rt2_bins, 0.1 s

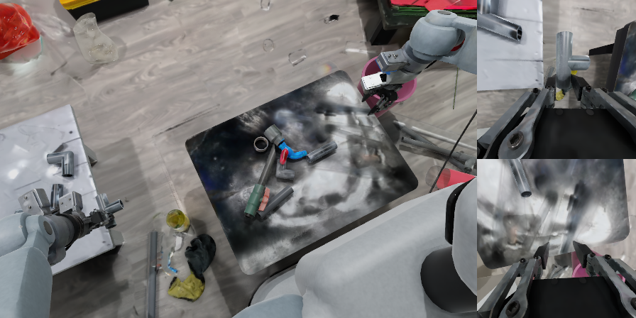R 367 -326 339, -2 16 -99, 97 -22 -5, 48. L 376 488 378, 17 -19 -97, 0 -98 20, 27. Camera 132 226 1215, 28 -13 -95, -44 -90 0

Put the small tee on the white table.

0 124 139 129 128 127 135 131 129 138 128 127 127 128 214
